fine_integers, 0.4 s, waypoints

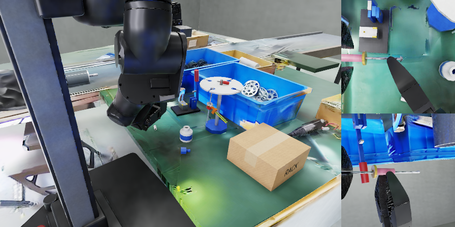R 263 34 158, 92 39 6, -2 -11 99, 3. L 284 96 176, -1 -6 -100, -98 20 0, 25. Camera -246 -626 523, 51 70 -50, 81 -59 0
26319,3445,15761,10305,14186,16028,287,28431,9581,17579,19543,-24014,583,2454

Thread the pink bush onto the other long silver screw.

26318,3452,15782,10303,14184,16044,0,28461,10772,18961,19544,-24008,569,2540
